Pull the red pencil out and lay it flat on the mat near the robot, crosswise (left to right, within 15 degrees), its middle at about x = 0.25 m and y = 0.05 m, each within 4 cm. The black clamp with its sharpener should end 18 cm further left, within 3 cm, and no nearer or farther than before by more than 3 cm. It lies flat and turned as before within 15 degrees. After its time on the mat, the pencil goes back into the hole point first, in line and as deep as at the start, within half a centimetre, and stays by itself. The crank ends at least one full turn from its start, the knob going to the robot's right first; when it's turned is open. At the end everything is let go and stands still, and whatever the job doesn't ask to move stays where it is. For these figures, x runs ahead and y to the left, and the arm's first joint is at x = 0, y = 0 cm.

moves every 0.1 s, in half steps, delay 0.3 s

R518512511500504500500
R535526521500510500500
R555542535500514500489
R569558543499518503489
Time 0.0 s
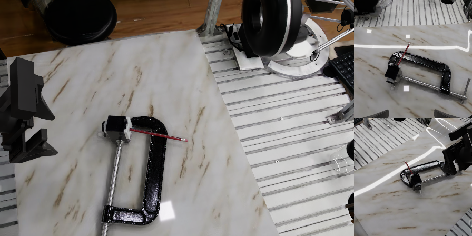C563 R450647311571568517523500403074

R571558540499520503500
R574552536500522500496
R577544537500524496492
R576544539501522495500
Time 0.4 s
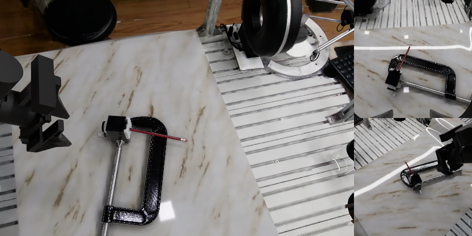C563 R456653317571569514519500402062

R575550542501522497494
R574554540501522497492
R573554539499522498500
R570556538499522498496
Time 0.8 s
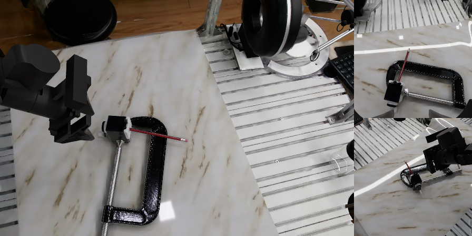C563 R467660323572569507510500400053

R570560538500522500493
R566560534500520500500
R558564524500518500500
R548564516498514501500
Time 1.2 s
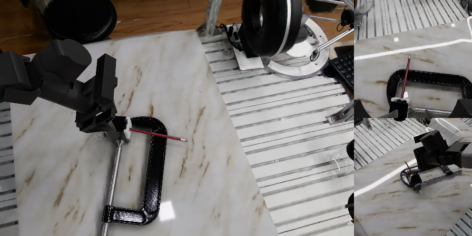C563 R478666329573568500501500400042

R541560511498510501500
R537554511498508501500
R527546507498506501500
R524542505
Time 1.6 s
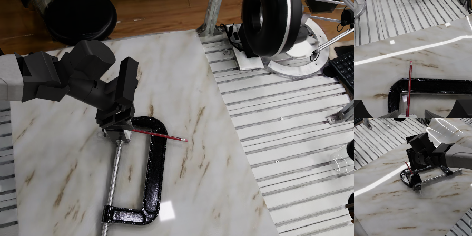C563 R486673333574568495493500400042

R520542502
R519544501
R517546497496502505500
R515546498497502506500
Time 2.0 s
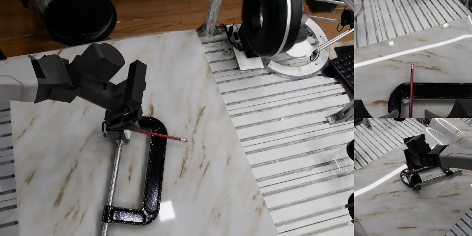C563 R490677334574567494492501400042

R515546498497502506500
R514544496496502505500
R509542495496502505500
R508538493497502506500
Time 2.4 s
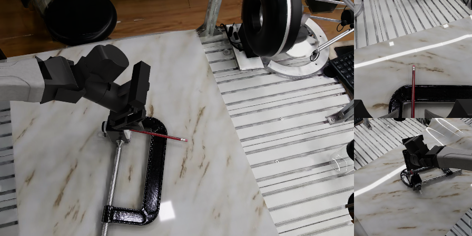C563 R492679335574567494492501400042

R505536493497502506500
R505536493497502506500
R502538492497502506500
R502538492497502506500
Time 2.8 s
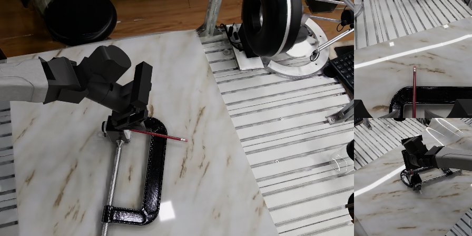C563 R493679335575566495492501400042

R502534492497502506500
R500522493
R500508496
hold
